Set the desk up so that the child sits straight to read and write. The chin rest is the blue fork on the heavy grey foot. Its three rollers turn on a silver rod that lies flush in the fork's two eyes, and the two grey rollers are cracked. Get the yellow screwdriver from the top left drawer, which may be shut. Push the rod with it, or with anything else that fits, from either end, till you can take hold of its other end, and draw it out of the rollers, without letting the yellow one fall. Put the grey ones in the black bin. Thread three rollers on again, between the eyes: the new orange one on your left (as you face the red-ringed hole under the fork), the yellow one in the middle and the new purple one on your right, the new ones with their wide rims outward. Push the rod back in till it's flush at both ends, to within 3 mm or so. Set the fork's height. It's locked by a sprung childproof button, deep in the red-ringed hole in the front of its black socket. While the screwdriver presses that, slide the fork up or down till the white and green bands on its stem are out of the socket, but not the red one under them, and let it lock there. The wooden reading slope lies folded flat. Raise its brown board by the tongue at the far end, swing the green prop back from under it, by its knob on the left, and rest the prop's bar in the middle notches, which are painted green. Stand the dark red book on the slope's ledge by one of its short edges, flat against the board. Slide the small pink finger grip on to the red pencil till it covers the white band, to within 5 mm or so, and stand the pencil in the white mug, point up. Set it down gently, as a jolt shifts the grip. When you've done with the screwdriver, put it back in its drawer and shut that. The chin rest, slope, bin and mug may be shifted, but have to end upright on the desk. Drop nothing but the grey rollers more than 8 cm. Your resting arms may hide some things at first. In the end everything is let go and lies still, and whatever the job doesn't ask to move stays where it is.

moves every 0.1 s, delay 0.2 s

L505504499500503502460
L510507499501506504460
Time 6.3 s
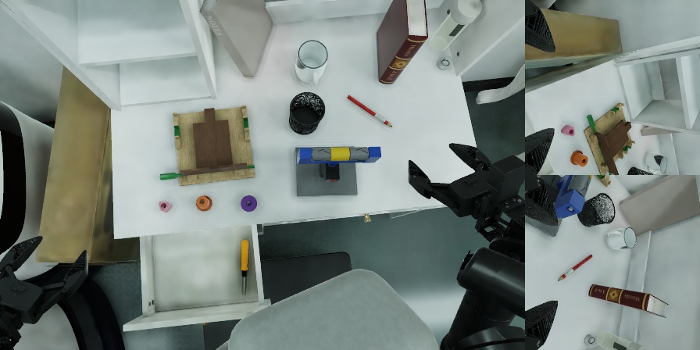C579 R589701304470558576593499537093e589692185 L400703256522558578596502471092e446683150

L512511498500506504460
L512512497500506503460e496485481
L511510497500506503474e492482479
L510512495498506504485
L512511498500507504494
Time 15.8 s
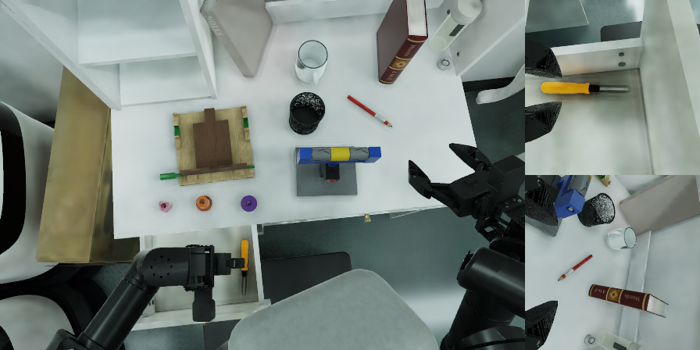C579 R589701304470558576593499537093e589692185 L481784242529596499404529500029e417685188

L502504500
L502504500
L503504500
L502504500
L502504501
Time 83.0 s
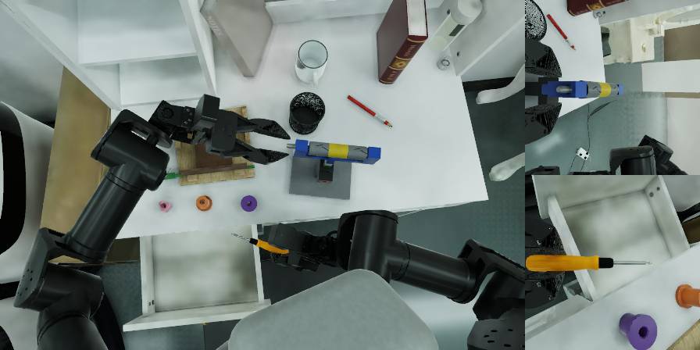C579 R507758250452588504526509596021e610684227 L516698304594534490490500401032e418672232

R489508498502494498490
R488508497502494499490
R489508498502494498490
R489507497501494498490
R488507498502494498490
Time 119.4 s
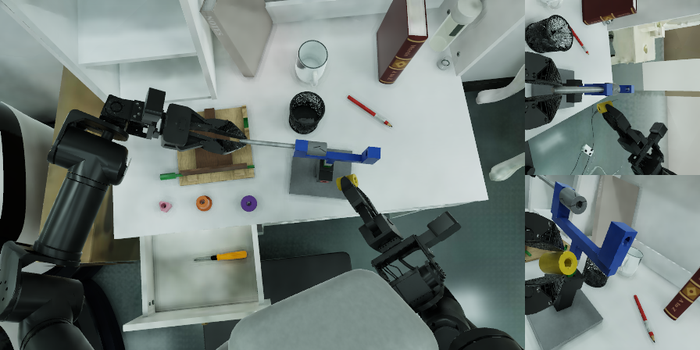C579 R548714288466545582561578482030e625664171 L492697306593534490489500401009e412668229

R504522495506491484490
R504521497506491484490
R502519498506491485490
R503517499507491485490
R502515500507491485490
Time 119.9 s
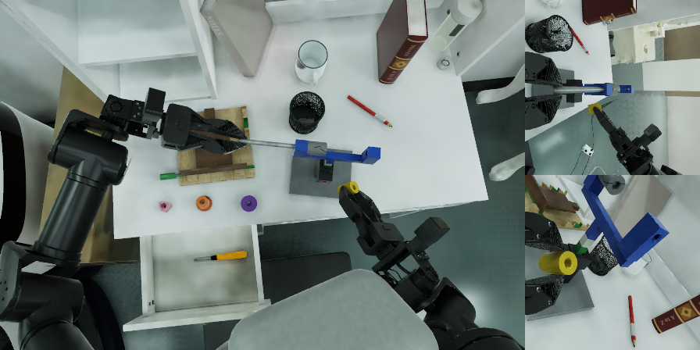C579 R551725286466545583582557503030e627663173 L492697306593534490489500401009e412668229

R503514501507491484490
R503511502507491484490
R503511503507491484490e500503504
R503510504507491484490e499503504
R505509505507492485490
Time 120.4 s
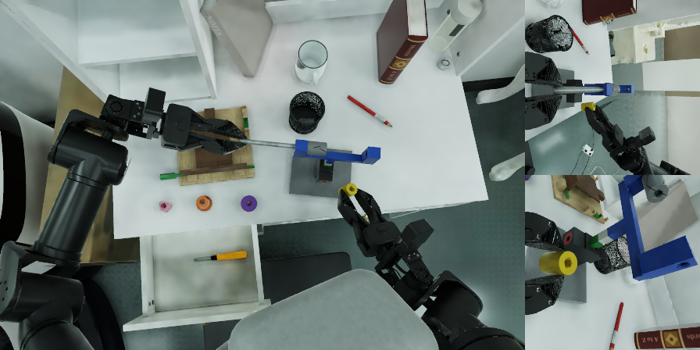C579 R552732286464543583592530524030e629664177 L492697306593534490489500401009e412668229

R505512507508492485490
R503517506507492485490
R502511504503495491490
R500508504
R499509504
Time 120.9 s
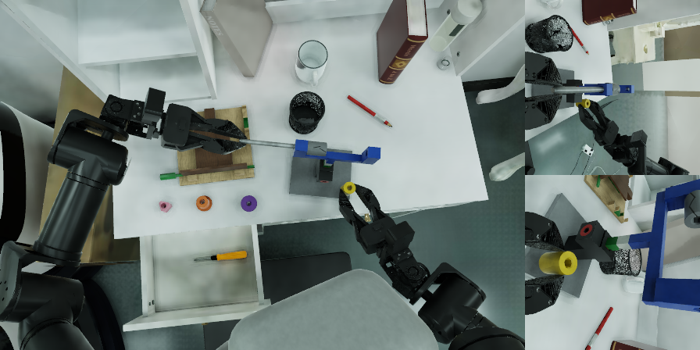C579 R554738289463542583592501540030e629666181 L492697306593534490489500401009e412668229

R499510503
R498508503
R499506502
R499505502
R499505502e493506497
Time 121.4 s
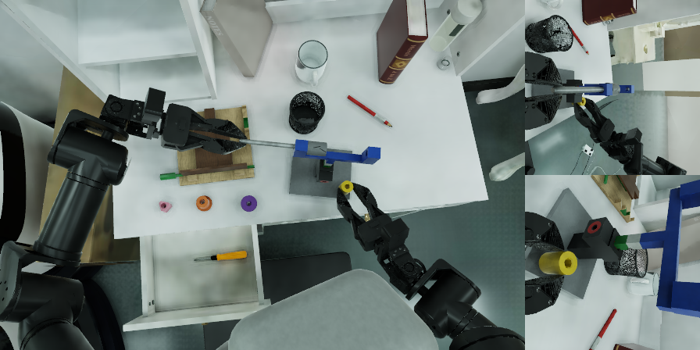C579 R553743290463543582591500541030e627669182 L492697306593534490489500401009e412668229

R499505502
R501505503
R501503503
hold
hold
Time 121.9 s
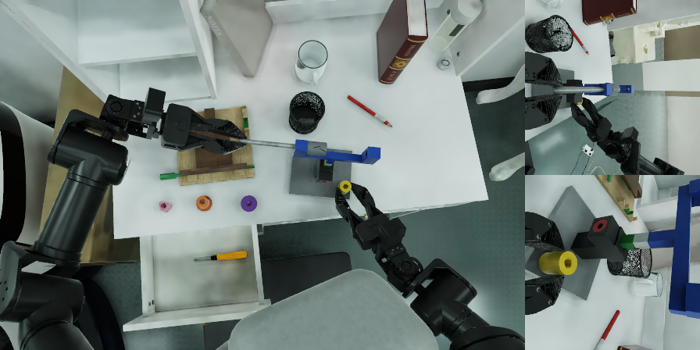C579 R553745291463543582591500541030e625671181 L492697306593534490489500401009e412668229

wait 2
R500499500501500500524
R500499500501500500524
R500501499500500500521
R500501499500500500509
hold
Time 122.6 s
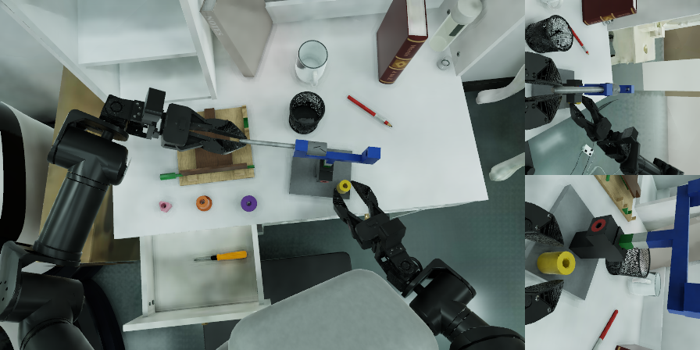C579 R553745291463542583591500541047e625672181 L492697306593534490489500401009e412668229

hold
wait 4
R504492489
R509484479
R507473480497502503500
R502466484494504506500
